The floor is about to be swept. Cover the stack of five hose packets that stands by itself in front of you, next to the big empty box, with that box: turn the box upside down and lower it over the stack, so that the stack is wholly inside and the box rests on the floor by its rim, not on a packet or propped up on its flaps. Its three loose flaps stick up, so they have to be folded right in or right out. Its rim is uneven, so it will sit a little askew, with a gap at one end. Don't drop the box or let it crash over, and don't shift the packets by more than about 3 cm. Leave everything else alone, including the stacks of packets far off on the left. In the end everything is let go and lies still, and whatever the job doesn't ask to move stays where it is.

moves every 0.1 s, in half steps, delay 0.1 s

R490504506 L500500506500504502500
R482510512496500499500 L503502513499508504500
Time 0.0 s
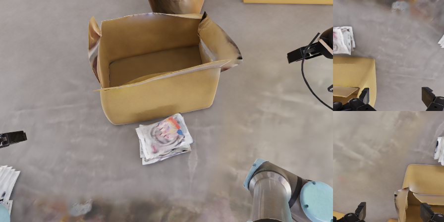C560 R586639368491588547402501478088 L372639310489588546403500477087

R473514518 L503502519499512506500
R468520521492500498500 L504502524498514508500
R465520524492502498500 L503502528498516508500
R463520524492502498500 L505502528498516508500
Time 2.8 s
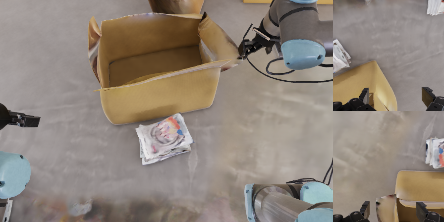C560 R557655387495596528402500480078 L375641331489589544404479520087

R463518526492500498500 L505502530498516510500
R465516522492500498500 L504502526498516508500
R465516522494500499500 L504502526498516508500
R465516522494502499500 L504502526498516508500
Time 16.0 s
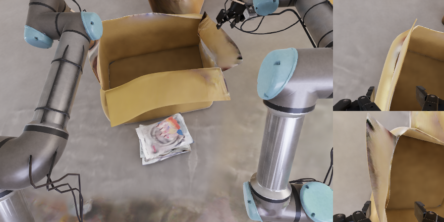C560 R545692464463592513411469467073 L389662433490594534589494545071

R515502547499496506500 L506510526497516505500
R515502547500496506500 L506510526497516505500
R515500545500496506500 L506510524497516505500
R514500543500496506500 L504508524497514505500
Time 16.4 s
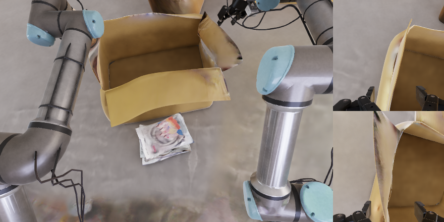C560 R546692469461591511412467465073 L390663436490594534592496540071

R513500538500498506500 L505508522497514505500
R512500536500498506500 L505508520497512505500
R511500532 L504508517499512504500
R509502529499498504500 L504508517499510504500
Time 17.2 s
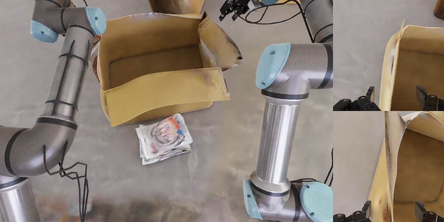C560 R549692476457590511414463464073 L390664440490594533595500530071

L504506517497510503500
L504506516497510503500
L502506515497508503500
L503506513499508504500
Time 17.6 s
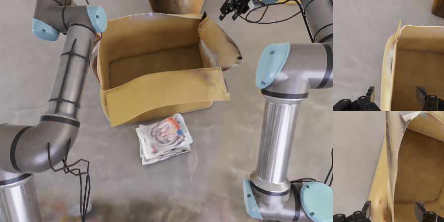C560 R549692477457590510414463464073 L391665442490594533597502526071

L503506511499508504500
L503506511500506502500
L504506509500506502500
L504506509498506501500
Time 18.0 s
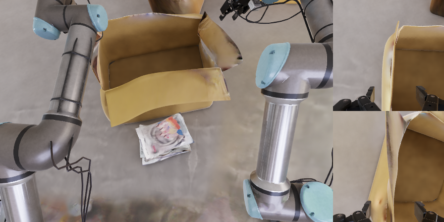C560 R549692477457590510414463464073 L391665443489594533597503523071

L504506509498506501500
L504506509498506501500
L502506509500506502500
L502506509
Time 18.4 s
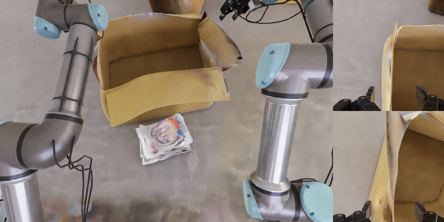C560 R549692477457590510414463464073 L391665445490594533598504521071

L502506509500506502500
L502504509
L502504509500506502500
L502504507
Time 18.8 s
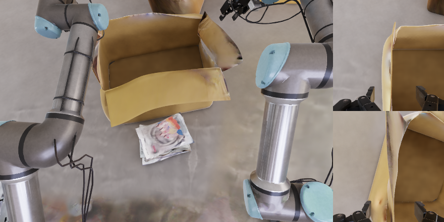C560 R549692477457590510414463464073 L391666445490594533598504519071

L501504504
L501504502
L501504502
L501504502
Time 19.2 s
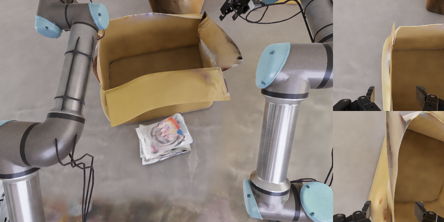C560 R549692477457590510414463464073 L391666446490594533598505517071

hold
hold
hold
hold
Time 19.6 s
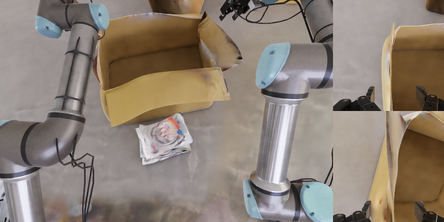C560 R549692477457590510414463464073 L391666446490594533598505517071

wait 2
R493510502500500502490 L498510501500498500490
R489522503499500504490 L495522503500498498490
R483532504499500504490 L493532504500498498490
R480544505 L490540506
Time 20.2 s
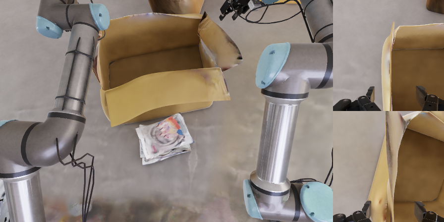C560 R549692477457589511415463464068 L392667446490594533598505517067

R481544503499500504500 L486536505
R481544503499498504488 L486534507500498498488
R481544503499498504488 L488534507500500498488
R481542503499498504488 L489532510500500498488
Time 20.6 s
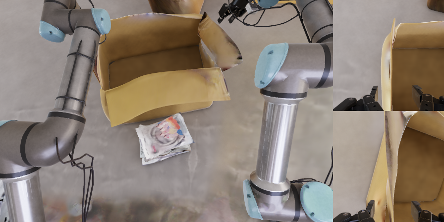C560 R546697478455589510415461464063 L391672447490594533598504518061

R481542503 L491534510
R483538502 L491534510
R485536502 L492532508
R487532501 L492526506
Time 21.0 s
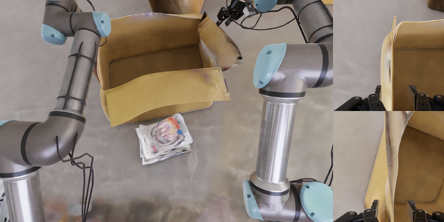C560 R544701478454588510416460463051 L390676448491594533598503517049

R487530501498500500485 L492524506500498498486
R489528501498500500485 L492522506500498498486
R489526501498500500485 L494520507500498498486
R489524501 L494520507
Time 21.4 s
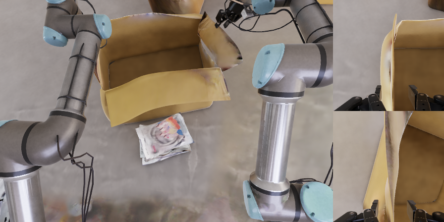C560 R543704478454588510416460463044 L390679449491594533598503518043

R491522502 L495518505
R492522500 L495516505
R494520500 L495516505
R494520500 L495514505
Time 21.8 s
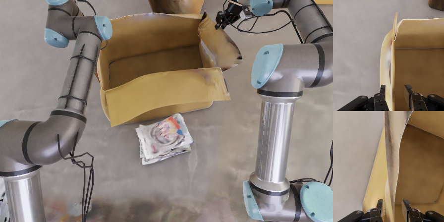C560 R542705479454588510416460463036 L389681450492594533598502518035

R494518500 L495512503
R494518500 L495512503
R494516500 L495510503
R496516499 L495510503
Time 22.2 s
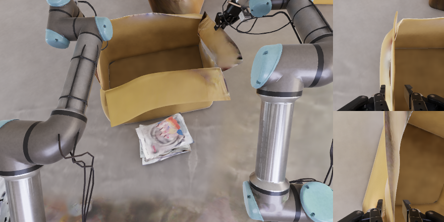C560 R541707479454588510416460463036 L389682450492594533598502518035

R496516499 L495510503
R496516499 L495510503
R496516499 L495510503
R496516501 L495510503
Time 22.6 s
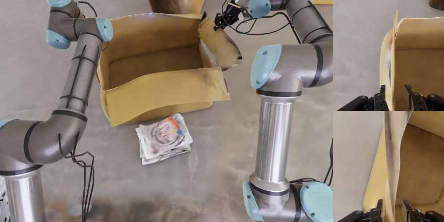C560 R541708479454588510416460463036 L389683451492594533598502518035

R496514501 L495508503
R496514501 L493508502
R496514501 L494508500
R496512501 L496508501
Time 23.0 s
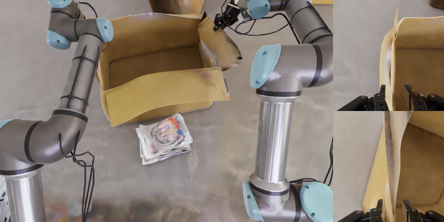C560 R540709479454588510416460463036 L389684451492594533598502518035

R496512499500500500464 L496506501500500500464
R498510500500500500464 L496504501500500500464
R498508500500500500464 L496502501500500500464
R499508498 L496502501
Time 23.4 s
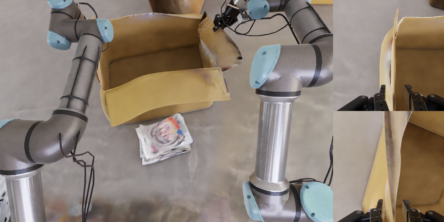C560 R540709479454588510416460463028 L389685451492594533598502518029

R499506498500500502480 L496500501500500500477
R499506498500500502494 L496500501500500500492
R499506498 L496500499500500502495
R500506498 L496500499500500502495
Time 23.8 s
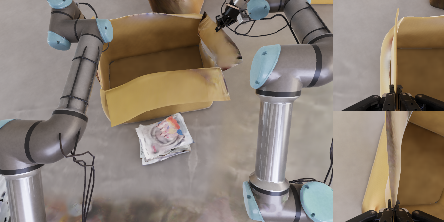C560 R540710479454588510416460463004 L389685451492594533598502518005

R500504498 L498500500500500502495
R499504498
R499504498
R499504498
R499504498
R499504498
R499504498
R499504498
R499504498
R499504498
R499504498
R499504498
R499504498
R511480505502502515497 L495470497510500492495
R523456514507504531497 L489442495518500484495
R537430518507504547497 L484410492526502478495
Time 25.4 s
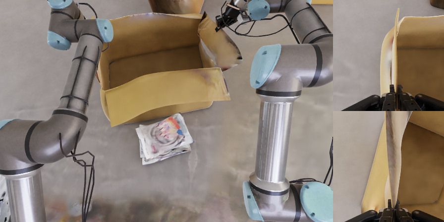C560 R540710479452587510417459464004 L389685451492594533598502518005

R547404524510504558497 L478380488532502471495
R550390521509504564497 L479364484533504469495
R554384516506502567497 L478358480531506467495
R554378506501502568497 L480352472528506464495
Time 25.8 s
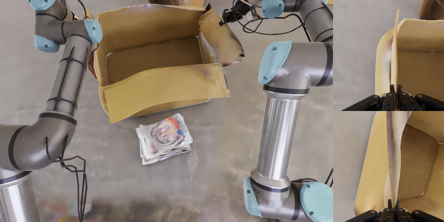C560 R545701481435575513427442464004 L386674450502590543598489517005

R556372500499502568497 L481346468524508461495
R558370484493502566497 L484342459519508457495
R560368468489502567497 L486340451516510454495
R561372447481502565497 L491344438508510452495
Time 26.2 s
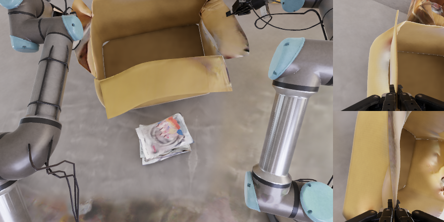C560 R551687481417554512446424465004 L384657447518584551595472512005

R561376431476502562497 L495350429502508451495
R550398434475502551497 L501380430496506460495
R540420440475502541496 L504406437494504467494
R531442450477500533496 L508428444492502475494
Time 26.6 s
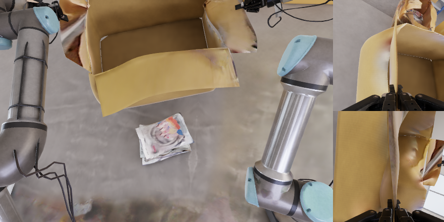C560 R558674473406532508467410473005 L382642439535578552589455509005

R525458457479500528496 L508444451490500481494
R522468462482500522495 L509452455491500485494
R520474464480500522495 L511460455489498487494
R517478465480500522495 L513464456488498489494
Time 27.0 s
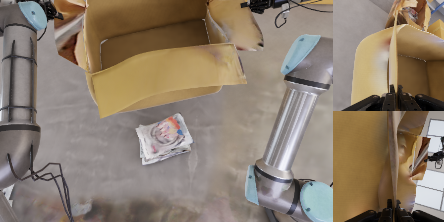C560 R561668467402521506478404482006 L382635434541577548585448511005

R517482465478500521495 L514468454486496490494
R515484465478500523495 L514470452486496490494
R511488472481500518495 L514474462489496493494
R511490472481500518495 L514476460489496493494
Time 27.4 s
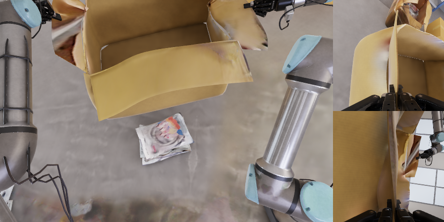C560 R563666463401512504487401490006 L383633429544578544582445515006

R511492472479500517494 L515478458487496495493
R512494468477500519494 L518480455485496494493
R512494468476500521494 L518482453483496494493
R513496466474500520494 L521482452483494494493
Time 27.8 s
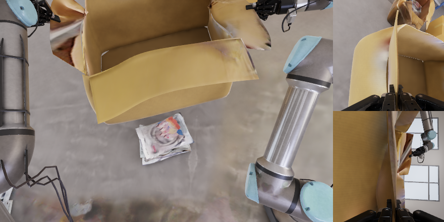C560 R565666459400505503495400499007 L384631424545580541581445520006

R513496466474500520494 L522482452483494494493
R513498466472500522494 L523482450481494493493
R510498468472500520494 L522486452483494494493
R511500466472500520493 L524486453481494493493
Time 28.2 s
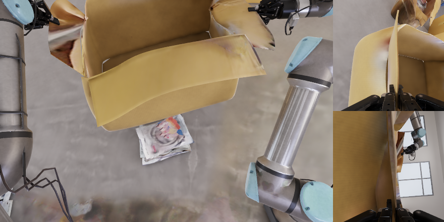C560 R566665456400497504503401510007 L385630419545582536579445526007

R511502466470500519493 L524484453482494491493
R513502464470502519493 L527486451482494491493
R513502466470502519493 L526486455482494489493
R513502466471502517493 L526484453483492487492
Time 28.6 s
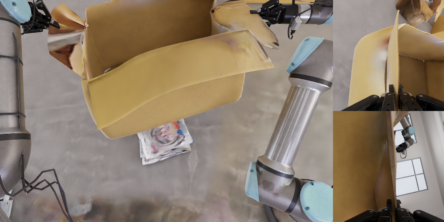C560 R568666452401490505511403521007 L387630413547583530577445533008

R513500466471502517493 L528484454483492487492
R513498466469502517493 L529486452481490485492
R512498468471502515493 L526484453483490485491
R514498469469502515493 L526484453484488483491
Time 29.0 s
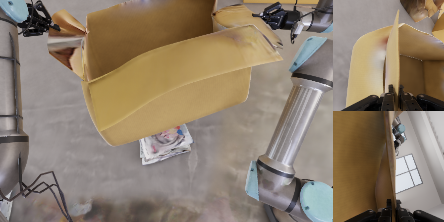C560 R569667448402483508518408533008 L389629408550583526573444540009

R516498469469502515493 L526484453484488482490
R516496469469502515493 L526484453484486482490
R518496470469502515493 L527482451483486479490
R514496477477502511493 L522484462487488484490
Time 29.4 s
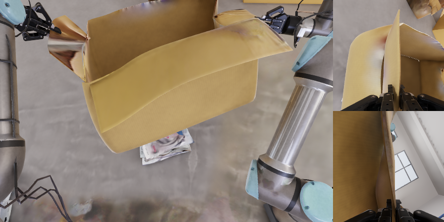C560 R571667444403478511524414544008 L392628403554581523567442548011

R514496479477502509493 L522484462488488482490
R514496479475500508493 L524484463488486482490
R516496477473500508493 L525484459487484478490
R519496476471502509493 L525482457485482478490
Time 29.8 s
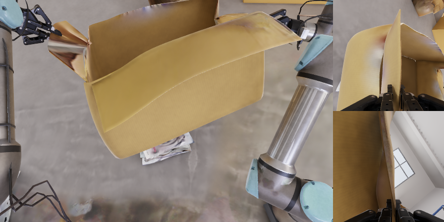C560 R573667442404476514528420553008 L394627398558579521560441554013

R519498476471502509493 L528482455486480476490
R519498476471502507494 L528484454486478474490
R520498476469502507495 L526484453486476474490
R518498478472502505500 L523486456487478476490
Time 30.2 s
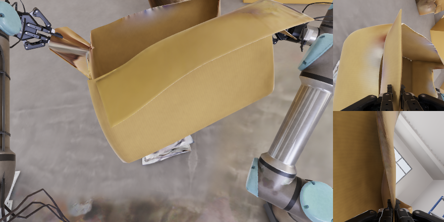C560 R575668439405474518531428562005 L397626394564574521549440563013

R518498478472500503500 L523486456487478476490
R518496478472500503500 L525488457487476476490
R519496476470500503497 L525488457486474474490
R515496481475500502497 L523488465489478479490
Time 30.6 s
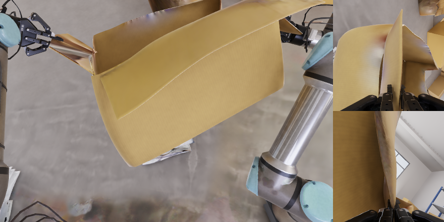C560 R578668437406475522533437570004 L399625389569569524537439570013

R516496479473500501497 L522490462487476476490
R516496477473500501497 L522492460488474474490
R514496477471500499497 L522494460488472474490
R515496473468500498497 L523498456485470471490
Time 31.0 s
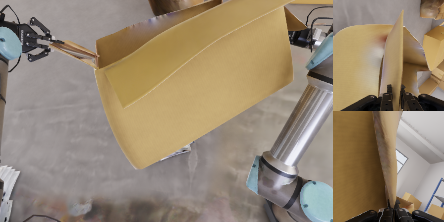C560 R580668434406477525533446577004 L401625384572563527523440577014

R516498471466500497497 L523500456483466469490
R513498472468500496497 L521500460485470471490
R512498470464500495496 L518506461483466471490
R510498468463498493496 L514510460481464470490
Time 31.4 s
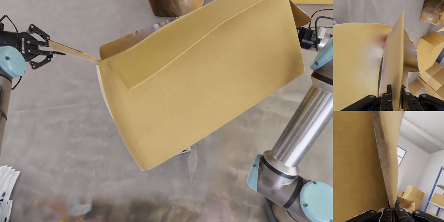C560 R582668431406482528533456584005 L404625380575557533506444583015

R507498473469498492496 L511510466482470475490
R503498470465498491495 L508516467480468474490
R502500468464498489495 L504522468478466474490
R501500471469498490495 L503520474481472477490
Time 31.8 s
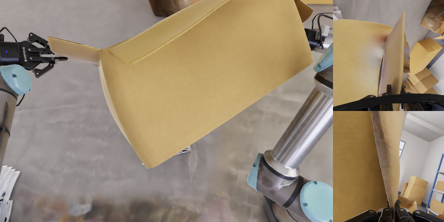C560 R583669428405489529531468589006 L405627376576551540488451587015

R500500469466498489495 L500524477479470476490
R498500468464498487494 L497528479475470475490
R495500470468498488494 L495526480477472478490
R491502469466496487493 L492530482474472479490
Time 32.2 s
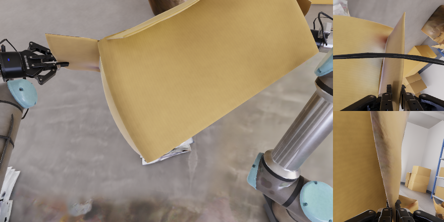C560 R583669425405498530530479593008 L404631373576548545472461588015

R489502468464496487493 L490532483472472479490
R489504468464496487493 L487534484472472481490
R487504468465496485492 L485536488471474482490
R487504470463496484492 L484538490470474482490
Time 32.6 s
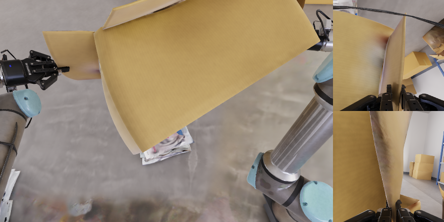C560 R582670421404507528528492596009 L403635372574547548459475588015

R485504469463496484492 L482538489469476484490
R487504476470496488492 L485530492474482487490
R485504478470496488491 L485530492474484487490
R485504478470496488491 L484530492472484487487
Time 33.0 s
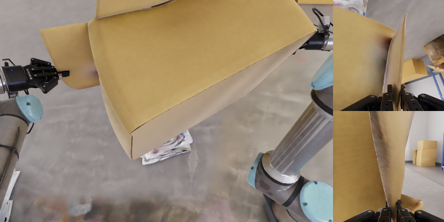C560 R581671418405517525526504596010 L401640371573548550449488585010

R485504478468496488491 L481536493470484486492
R486502480472496489491 L485532494474486489493
R486502480470496488491 L483534494472488489493
R484502482470496488491 L481536493470488488493
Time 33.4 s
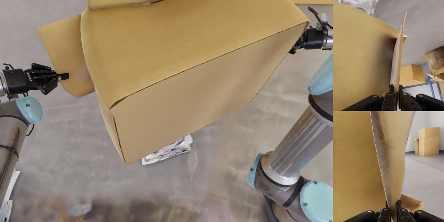C560 R579671415405524521525515596010 L398643370572550549444500583007

R485504480466494487491 L479538493466488487493
R486502482472496489491 L483532496470490488493
R486502484470496488491 L483534496469492490493
R486500484470496488491 L483534494470494488493
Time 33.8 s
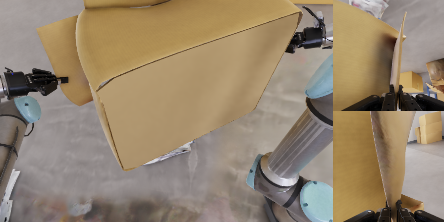C560 R577672413406531515524526594010 L396648369572552546440514579007

R484500483468496488491 L481538493466494487493
R485500486470496488491 L483534494470494488493
R485502486470496488491 L483534494468494488493
R485502488470496488491 L483536494468496488493
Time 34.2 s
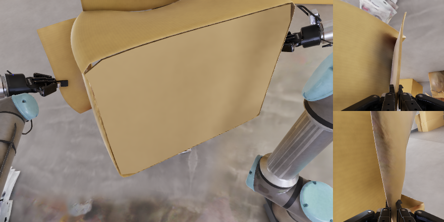C560 R576673411408537509524537590010 L394653369573555541439526575007

R485502488468496488491 L482538491468496488493
R485502488470496488491 L484536492470496488493
R485504488468498488491 L484536492470496488493
R484504490468498488491 L484538492468498488493
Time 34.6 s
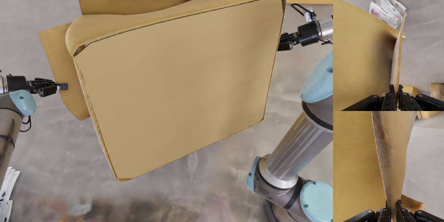C560 R574673410409542503524547585010 L391657368575556535439539569007

R484506490468498488491 L484538492468498488493
R486506490469498490491 L484538492468498488493
R486506490470498488491 L486538490468498488493
R486506490468498488491 L486540490468498488493
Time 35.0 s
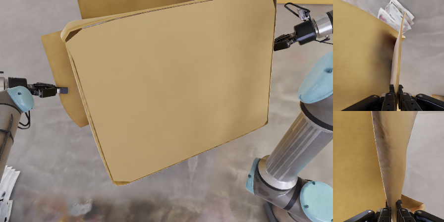C560 R572674408412547496526557578010 L389662367578556528441550563007

R484506492468498488491 L486540490468498488493
R484508492468500488491 L486542490470498488493
R484508492468500488491 L486542488470496488493
R484510492469500486491 L486542488470496488493
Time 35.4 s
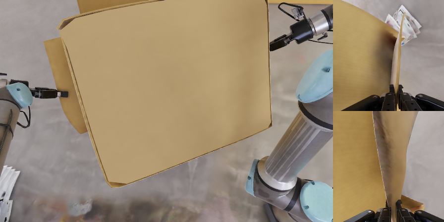C560 R570675407414550489529565570010 L387667366580556521443561555007

R484510492469500486491 L486542488468496490493
R484510492469500486491 L488542489468496490493
R487508495476500490491 L492532492475498492493
R489508495478500490491 L492532490477498492493
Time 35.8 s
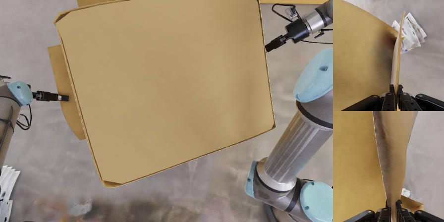C560 R568677406417553482533572561010 L385673365582555516445570545006

R489508495478500488491 L492534490477498492493
R487510495476500488491 L491538487475498492493
R485512494472500487491 L491540487473498493493
R489510495478500488491 L492534490477498494493
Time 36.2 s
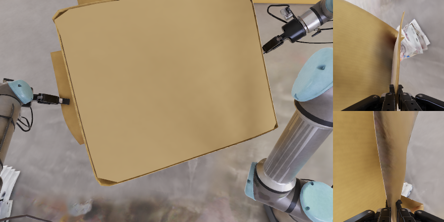C560 R567678405420555477536576554010 L384677363584553511447576538006

R489512495478502488491 L492534490477498494493
R489514495478502488491 L494536490477496494493
R487516495476502488491 L493540488475496494493
R486516497475500485491 L493542488473496493493
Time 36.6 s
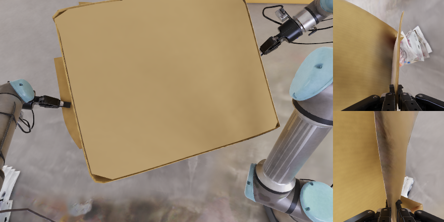C560 R565680404423557471540579547010 L383682362585552506448580529006

R486516497476500488491 L495540488475498494493
R486516497478500488491 L495540488476498496493
R489518495478500488491 L495540486476498496493
R487520495478500488491 L495542486476498496493
